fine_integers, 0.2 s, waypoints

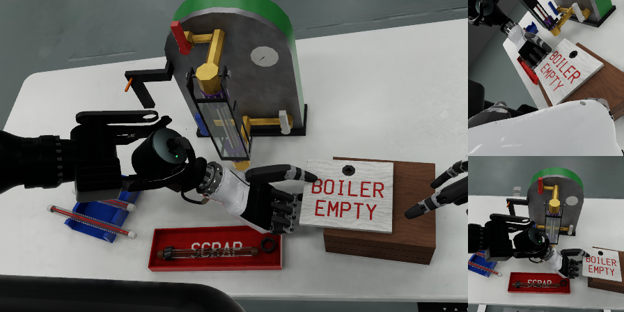R 305 -301 144, 8 87 -49, 67 -41 -61, 86, tips -42 99 192, -35 201 198, -49 122 152, -69 128 142, -89 134 133. L 366 -148 74, 35 -93 -8, -3 7 -100, 32, tips 37 94 198, 40 161 210, 44 111 154, 66 116 149, 87 119 142. Camera 6 -209 714, 53 25 -81, 13 -97 -22
30536,-30088,14395,-20058,-7236,-5325,8646,-4245,9856,19166,-3542,20072,19827,-4926,12186,15155,-6888,12794,14155,-8864,13438,13252,36585,-14820,7390,-3821,21077,-19517,3225,3670,9389,19825,4048,16122,21017,4364,11122,15447,6552,11554,14851,8685,11862,14210

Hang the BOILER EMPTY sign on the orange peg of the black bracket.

30528,-30071,14396,-20057,-7245,-5326,8974,-4248,9943,19170,-3563,20032,19850,-4920,12186,15144,-6888,12794,14155,-8864,13438,13251,36548,-15243,7390,-3845,21040,-19504,2987,3666,9374,19827,4048,16135,21018,4363,11122,15446,6552,11554,14851,8685,11862,14210
